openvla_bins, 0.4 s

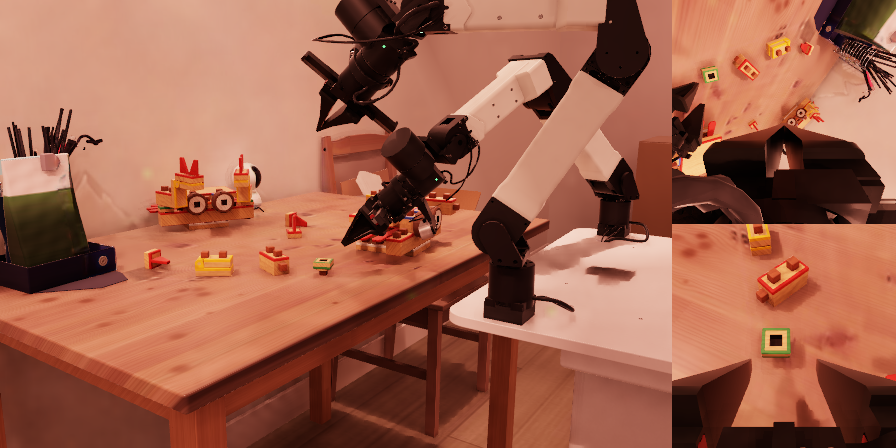R 26 21 1151, -73 62 28, 19 -20 96, 54. L -22 -154 1010, -55 52 66, -77 -61 -17, 0. Camera 334, 0 -98 -21

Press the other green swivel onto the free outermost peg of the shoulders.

123 136 126 127 127 130 156 128 128 128 128 128 128 1
